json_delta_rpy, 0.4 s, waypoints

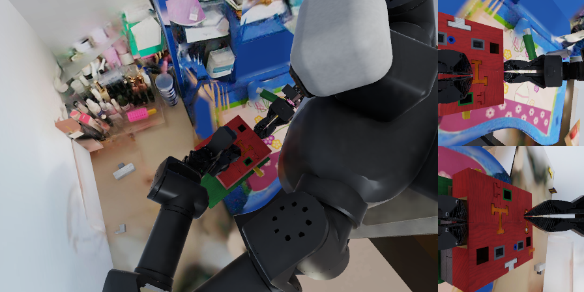R 187 -79 74, 30 81 -50, 94 -35 0, 0. L 211 14 139, -24 -68 -70, -94 34 0, 0. Camera 111 304 1000, 17 -30 -94, -86 -51 0

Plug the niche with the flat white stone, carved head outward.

{"right": {"position": {"x": -12.1, "y": -34.2, "z": 24.3}, "rotation": {"roll": -0.1, "pitch": -0.1, "yaw": 0.0}}, "left": {"position": {"x": -0.1, "y": 0.1, "z": -0.1}}}
